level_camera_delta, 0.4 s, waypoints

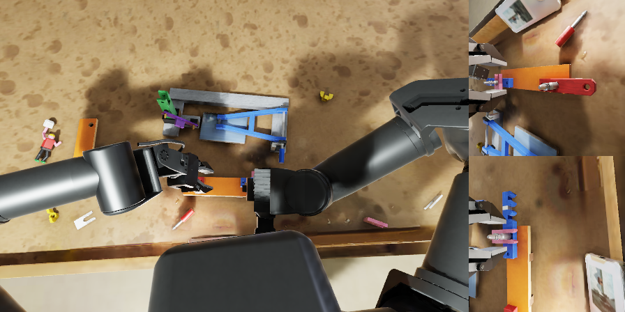R 68 755 153, 0 97 25, -100 0 1, 36. L -74 727 168, 50 87 -1, 2 0 100, 38. Camera 848, 0 95 31, 100 0 0

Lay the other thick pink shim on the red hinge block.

R538455482496484493501 L500500500500500500501
